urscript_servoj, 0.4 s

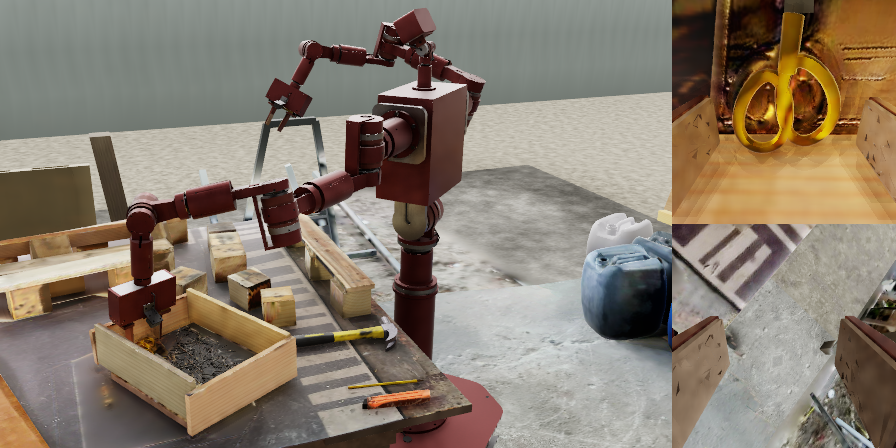R joints 18 83 -3 -53 108 68 -46, 570 -87 323, 32 42 -85, 94 -4 34, 46. L joints -2 6 17 -51 -105 74 -131, 293 890 56, 12 -3 -99, 24 97 0, 62. Base. Camera -736 1911 830, 44 -83 -34, -88 -47 0
servoj([0.3073, 1.4448, -0.0607, -0.9210, 1.8864, 1.1862, -0.8038]) # right
rq_move(97) # right
servoj([-0.0266, 0.1053, 0.2895, -0.8909, -1.8322, 1.2889, -2.2815]) # left
rq_move(43) # left
set_base([0.000, 0.000, 0.0000])

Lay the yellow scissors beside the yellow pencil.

rq_move(100) # right
servoj([-0.0176, 0.1091, 0.2958, -0.8888, -1.8429, 1.2779, -2.2808]) # left
rq_move(41) # left
set_base([0.000, 0.000, -0.0001])
